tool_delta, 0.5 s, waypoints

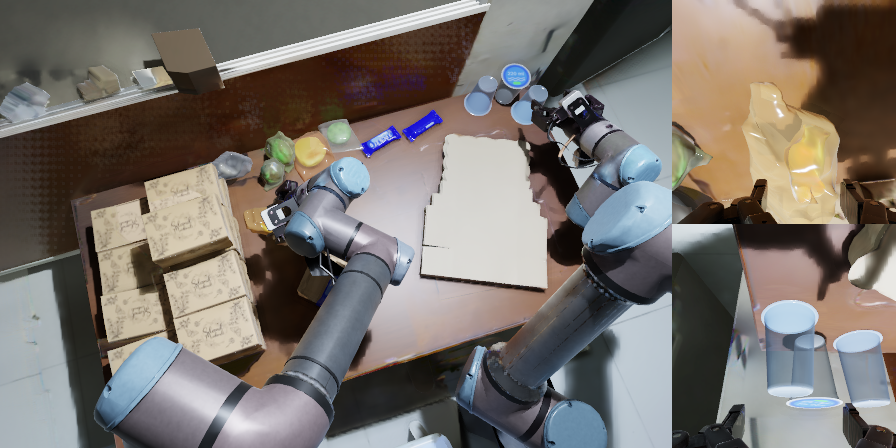R 502 1023 628, -26 50 83, -95 0 -30, 79. L -147 1080 340, -57 82 -2, 3 0 -100, 62. Camera 1146, 0 95 30, 100 0 0

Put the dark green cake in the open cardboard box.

R500500500500500500501 L453479423500500500501
